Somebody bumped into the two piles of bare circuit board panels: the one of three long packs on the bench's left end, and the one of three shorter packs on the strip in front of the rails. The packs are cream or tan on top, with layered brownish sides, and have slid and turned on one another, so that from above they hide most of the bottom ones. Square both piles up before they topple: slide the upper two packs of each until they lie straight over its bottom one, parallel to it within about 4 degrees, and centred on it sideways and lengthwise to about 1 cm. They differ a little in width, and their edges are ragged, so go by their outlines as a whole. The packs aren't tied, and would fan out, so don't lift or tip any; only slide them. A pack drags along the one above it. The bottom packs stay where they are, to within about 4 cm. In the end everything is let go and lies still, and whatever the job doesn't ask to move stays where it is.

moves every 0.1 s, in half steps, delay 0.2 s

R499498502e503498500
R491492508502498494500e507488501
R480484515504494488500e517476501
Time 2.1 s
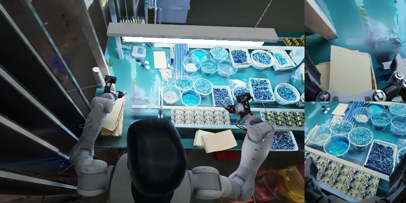C560 R615726384468528591595502532127e616757268 L446750414516560578598500480126e404756308

R467480522504492483500e526462503
R457478527503490477500e533450504
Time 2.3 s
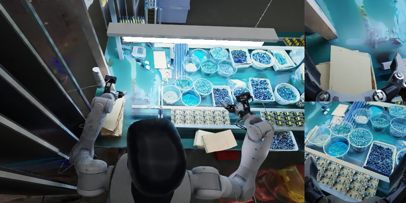C560 R614724385468527591594499533127e618755268 L446750414516560578598500480126e404756308

R446478531506486471500e535438505
R435480532508482468500e537426505
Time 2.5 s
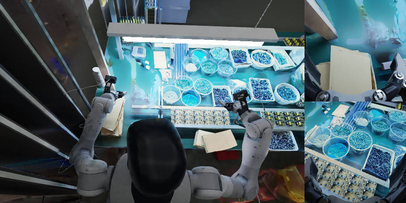C560 R611722386468527591593494535127e619752268 L446750414516560578598500480126e404756308

R426488530505480465500e537414505
R420504525503478461500e533402506
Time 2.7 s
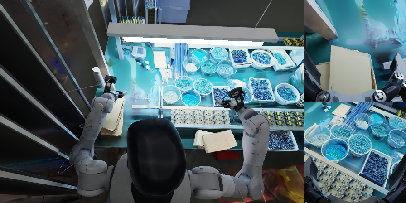C560 R605719391466528590590482540127e624744269 L446750414516560578598500480126e404756308

R415516519503474461500e529394506
R414534510500472462500e521384506
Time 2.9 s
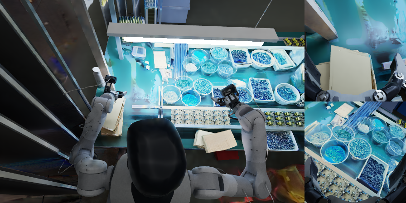C560 R597717394463531588584470546127e627735269 L446750414516560578598500480126e404756308

R422552501497472459500e512376507
R431568490493470458500e501372508
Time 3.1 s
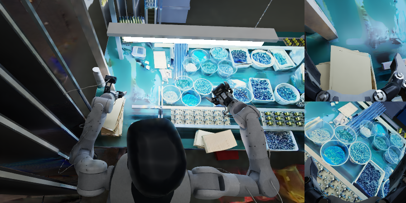C560 R591718395460533586577461551127e630727270 L446750414516560578598500480126e404756308

R450578475489470460500e489368507
R465586464485470462500e475366508
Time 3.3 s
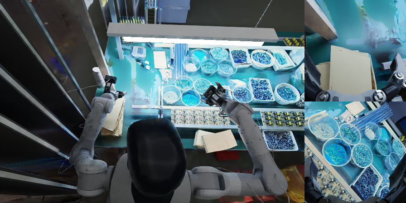C560 R580723395456540580562449560127e631712271 L446750414516560578598500480126e404756308

R486594450481472464500e464368507
R506592438478476467500e451372507
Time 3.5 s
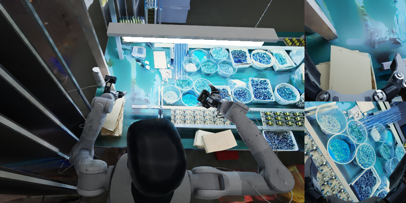C560 R575730393453549574548443567127e629699271 L446750414516560578598500480126e404756308

R527586429476480470500e439378505
R543574422474482471500e429386505
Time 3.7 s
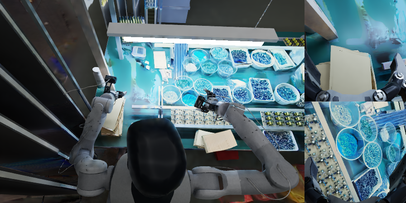C560 R574739388452559566533443575127e625685272 L446750414516560578598500480126e404756308

R556560414473486473500e421396505
R566546409473492476500e415406503
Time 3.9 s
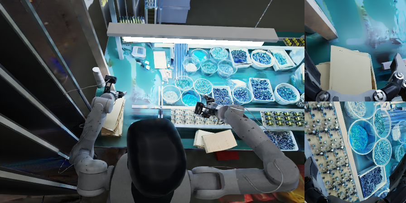C560 R576746380454568557522446582127e619673273 L446750414516560578598500480126e404756308

R570528410474496479500e411418502
R571510413475500480500e409430501
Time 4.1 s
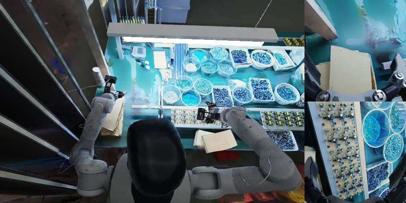C560 R581752372457577548513453587127e611663273 L446750414516560578598500480126e404756308

R567496418478504482500e409440501
R560488423481506485500e412450501
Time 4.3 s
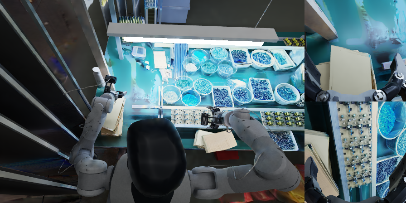C560 R586754365461582542509458590127e604657273 L446750414516560578598500480126e404756308

R552480429484506487500e419462501
R545476438488508490500e428470500
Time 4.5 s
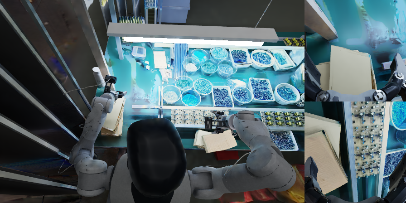C560 R592753357466587536508465593127e595651273 L446750414516560578598500480126e404756308

R536474449489508491500e439478499
R528478459491506492500e450484501
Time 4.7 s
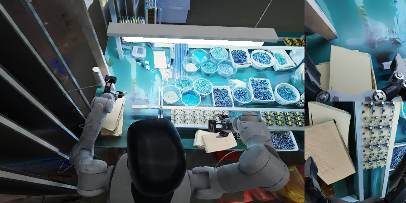C560 R597751350470590531508469595127e587647274 L446750414516560578598500480126e404756308

R518482471494506495500e463490501
R512490482e477494500
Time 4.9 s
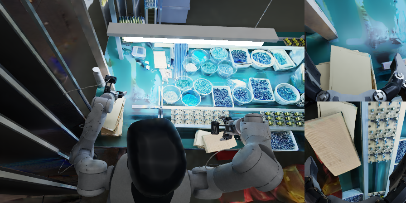C560 R601749345473592529509473596127e581644274 L446750414516560578598500480126e404756308

R505496491e490498500
R503498497
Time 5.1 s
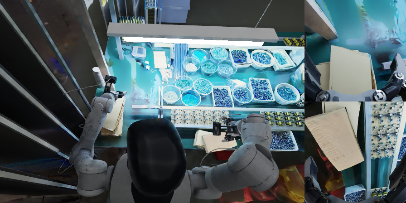C560 R603747341476593527511475596127e576643274 L446750414516560578598500480126e404756308

hold
hold
